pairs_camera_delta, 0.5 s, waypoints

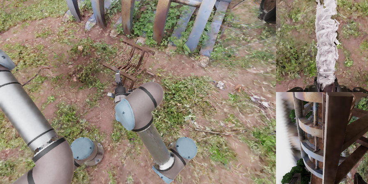R -130 -122 1001, -13 -89 43, 6 42 90, 88. L -621 25 689, 1 38 92, -71 -65 27, 23. Camera 1075, -2 -51 -86

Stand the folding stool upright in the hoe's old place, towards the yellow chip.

R: position x=-18 y=+18 z=-85 rotation rx=-8.1 ry=+1.2 rz=-0.4 | L: position x=+0 y=+0 z=+0 grip=-23
